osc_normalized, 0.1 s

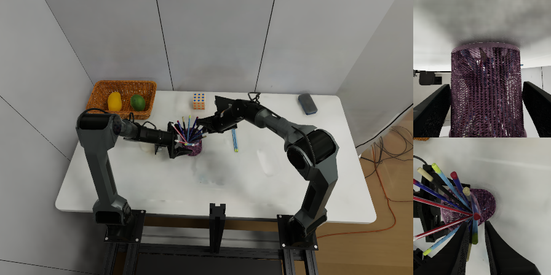R 333 16 140, 20 53 -83, 24 -84 -48, 19. L 326 99 53, 13 -86 -49, 99 16 -2, 84. Camera -191 -8 916, 53 3 -85, 3 -100 -1

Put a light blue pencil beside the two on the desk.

[-0.003, -0.001, -0.001, 0.000, 0.000, 0.000, 0.64, 0.000, 0.000, 0.000, 0.000, 0.000, 0.000, -0.56]
